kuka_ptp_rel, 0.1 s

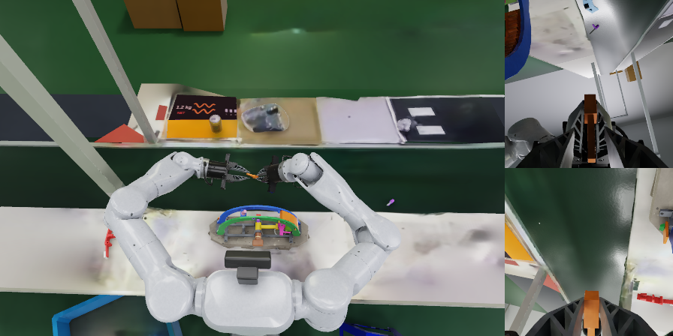R joints 156 44 -150 -101 -151 -41 -53, 469 -12 306, 24 67 -71, -97 10 -22, 9. L joints -13 -50 43 -74 89 36 60, 468 29 324, -5 -97 -22, 97 -10 22, 21. Camera -124 -32 1317, 53 4 -85, 3 -100 -2

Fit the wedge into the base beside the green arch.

R: GRIP(0.0)
L: PTP_REL {A1 0.02, A2 -0.31, A3 0.02, A4 -0.20, A5 0.16, A6 0.00, A7 -0.57}
L: GRIP(20.7)
